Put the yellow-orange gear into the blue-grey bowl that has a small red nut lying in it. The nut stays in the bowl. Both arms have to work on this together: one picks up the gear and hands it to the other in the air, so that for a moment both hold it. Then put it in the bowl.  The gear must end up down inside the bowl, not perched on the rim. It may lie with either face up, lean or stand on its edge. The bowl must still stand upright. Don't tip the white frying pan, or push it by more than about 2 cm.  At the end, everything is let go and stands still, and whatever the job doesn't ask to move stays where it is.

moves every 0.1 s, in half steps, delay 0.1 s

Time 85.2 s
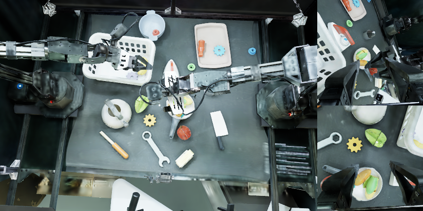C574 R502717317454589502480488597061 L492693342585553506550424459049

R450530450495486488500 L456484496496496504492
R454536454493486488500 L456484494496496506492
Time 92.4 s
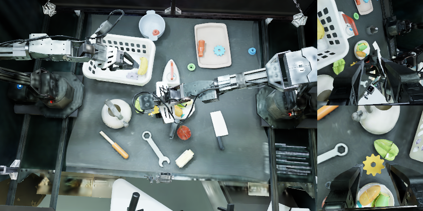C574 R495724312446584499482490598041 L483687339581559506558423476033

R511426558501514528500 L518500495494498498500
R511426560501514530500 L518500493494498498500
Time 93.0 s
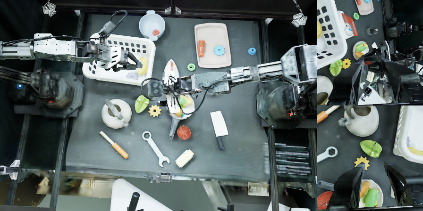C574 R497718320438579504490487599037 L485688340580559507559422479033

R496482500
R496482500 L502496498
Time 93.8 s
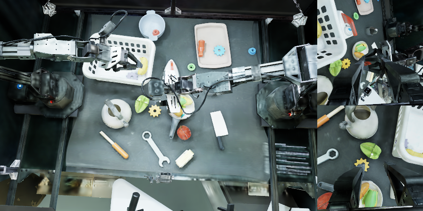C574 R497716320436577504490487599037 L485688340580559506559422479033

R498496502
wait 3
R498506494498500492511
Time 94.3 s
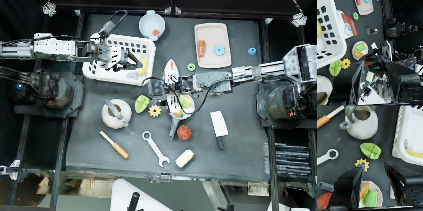C574 R497716320436577504490487599037 L486688340581559506559422479033

R497512488497500484511
R495534480495498472520
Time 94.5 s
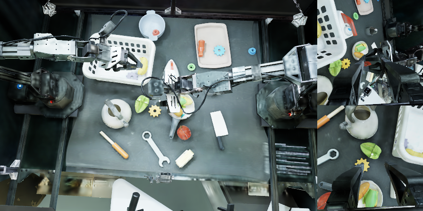C574 R497715320438578504491488599043 L486688340581559506559422479033

R495556474494496462514
R497570472494496460508
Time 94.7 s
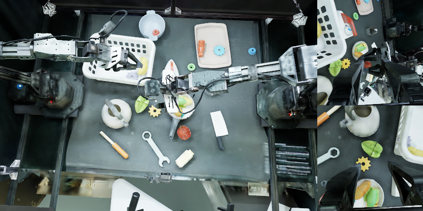C574 R496717319444583503490490599056 L486688340581559506559422479033

R499570476494496462500
R499558482495496472500
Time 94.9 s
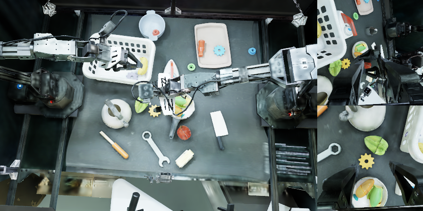C574 R496723317454589501489494599059 L486688340581559506559422479033

R499548488497498480500
R500544492497498486500
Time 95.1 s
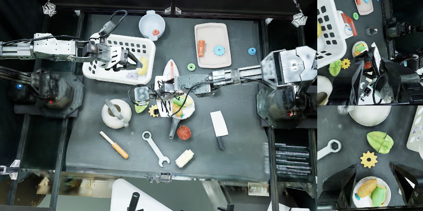C574 R496727316461592499488496599059 L486688340581559506559422479033

R502540494499498488500
R502534496500498490500
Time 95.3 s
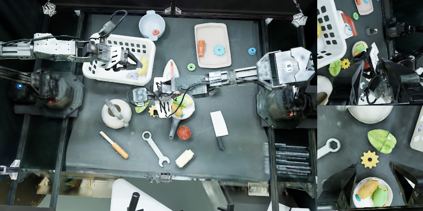C574 R496730316464593498489497599059 L486688340581559506559422479033

R500530496500496492500
R500528494500496492500
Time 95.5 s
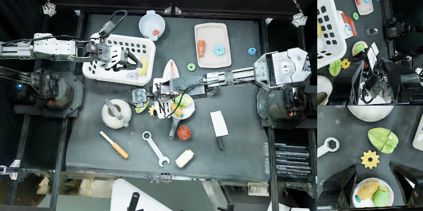C574 R496732316466594498488498599059 L486688340581559506559422479033

R500526494500498492500
R500526496500498492500
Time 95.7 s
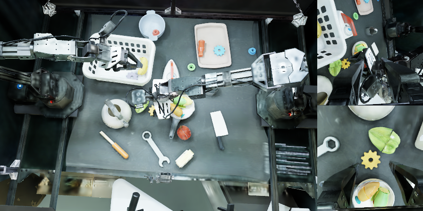C574 R496733316468595498488498599059 L486688340581559506559422479033

R500522496500498494500
R500518496
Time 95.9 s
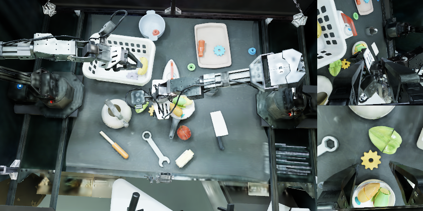C574 R496735315469595498488499599059 L486688340581559506559422479033

R500512496
R500510496
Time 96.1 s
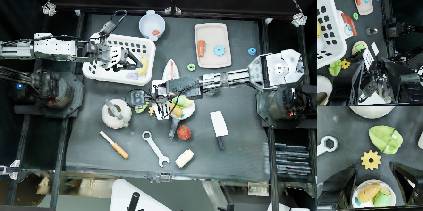C574 R496735315470595497488499599059 L486688340581559506559422479033

R500508496
R500510498
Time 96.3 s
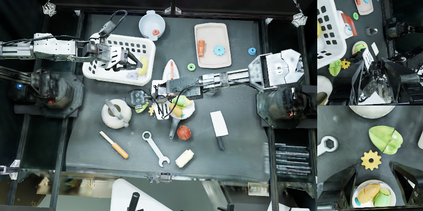C574 R496736315470595497488499599059 L486688340581559506559422479033

R502508496
R500504498
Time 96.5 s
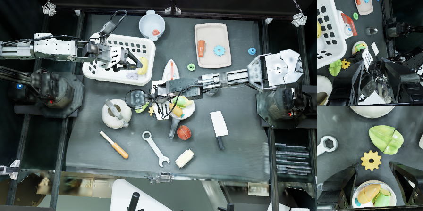C574 R496736315470595497488499599059 L486688340581559506559422479033

hold
hold
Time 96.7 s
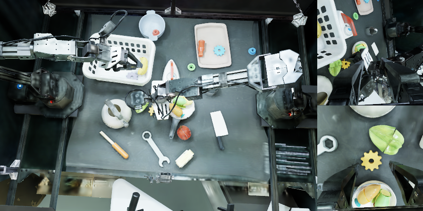C574 R496737315470596497488499599059 L486688340581559506559422479033

hold
hold
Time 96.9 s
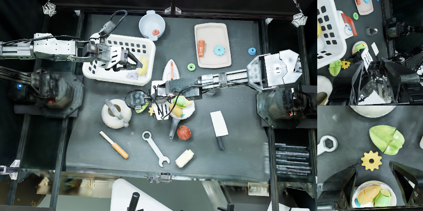C574 R496737315471596497487499599059 L486688340581559506559422479033

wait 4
R502512498498498500500
R504524496
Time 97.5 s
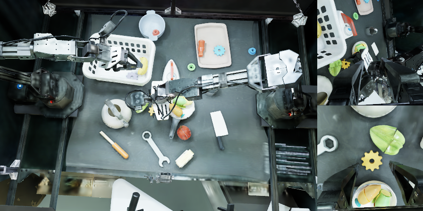C574 R496737315471596497487499599059 L486688340581559506559422479033

R504534498500496500500
R508538498
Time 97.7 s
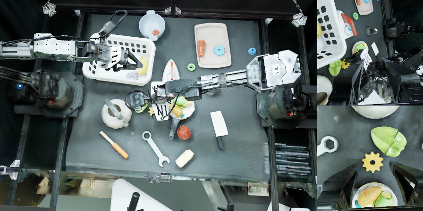C574 R495738314470595496486499599059 L486688340581559506559422479033

R508530498
R508528500
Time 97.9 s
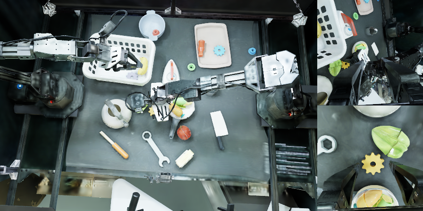C574 R495741314470595496485499599059 L486688340581559506559422479033

R508526500
R508526502
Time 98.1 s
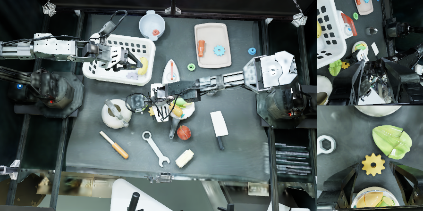C574 R495742314470595496485499599059 L486688340581559506559422479033

R510520502
R508520502
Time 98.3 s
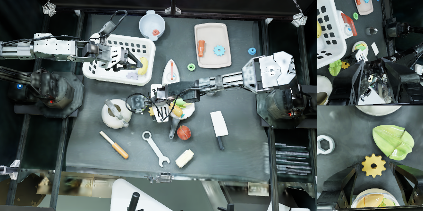C574 R495744314470595496485499599059 L486688340581559506559422479033

R508522502
R510524502
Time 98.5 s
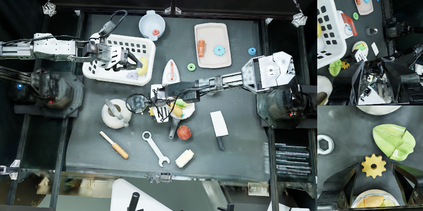C574 R495745314470595496485499599059 L486688340581559506559422479033

R510518502
R508512502
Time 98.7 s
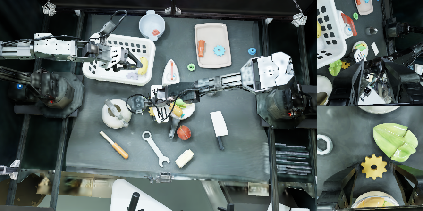C574 R495746314470595496485499599059 L486688340581559506559422479033

R508510502
R508508502
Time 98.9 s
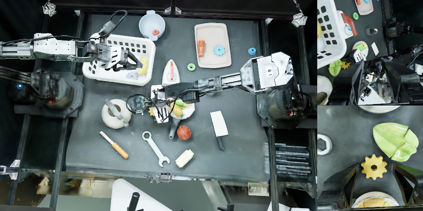C574 R496746314470595496485499599059 L486688340581559506559422479033

R508508502
R508508500
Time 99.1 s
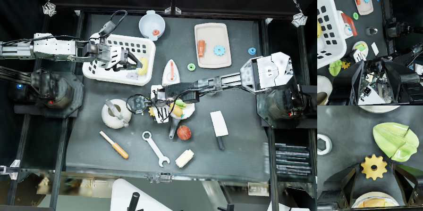C574 R496747314470595496485499599059 L486688340581559506559422479033

R506506502
R506504502
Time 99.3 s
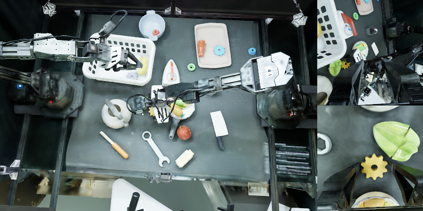C574 R496747314470595496485499599059 L486688340581559506559422479033

R504504502
R504504502
R506504502
R510504500
R508504502500500498477
R508502502500500498477
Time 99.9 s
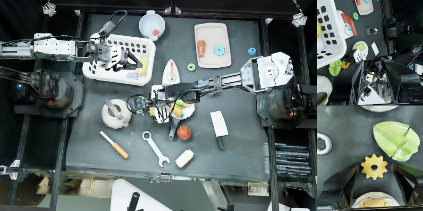C574 R496747314470595496485499599055 L486688340581559506559422479033

R508504506500500498486
R506502506500500498486
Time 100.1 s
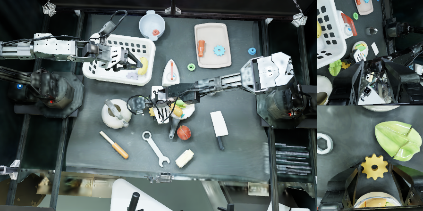C574 R496747313470595496485500599051 L486688340581559506559422479033

R506502506500500498486
R506478508 L498500504
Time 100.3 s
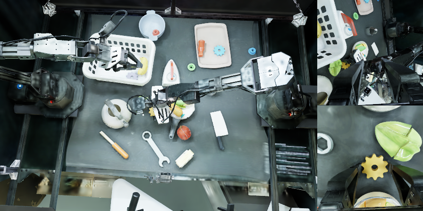C574 R496747313470595495484500599051 L486688340581559506559422479033

R508456508502500500490 L496500508
R503430514505504512490 L497498512502498500500
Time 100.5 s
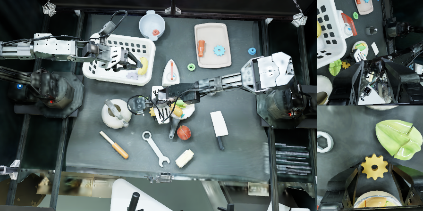C574 R497747313471596495484500599051 L485688339580559506559422479033

R495406522507508528490 L497494518
R493406522506510532490 L499494516
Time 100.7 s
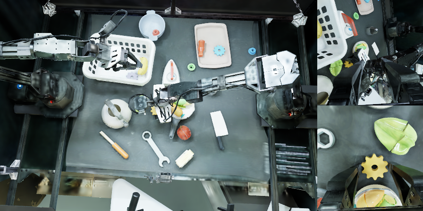C574 R498742314469595497485498599051 L485688340580559506559422479033

R495410528506510532490 L501494514
R500410538508510534490 L503494514502496498500
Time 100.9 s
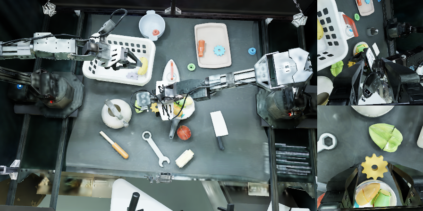C574 R498735316460592500487495599051 L485688341580560507559422479033

R500416540508508532490 L505492514
R500418552508510532490 L509494512
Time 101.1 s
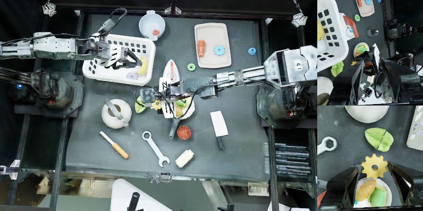C574 R498729318453588503489491599051 L485688342580560507560422479033

R503420558508510532490 L511494514
R503420562508510534490 L511496514502498496500
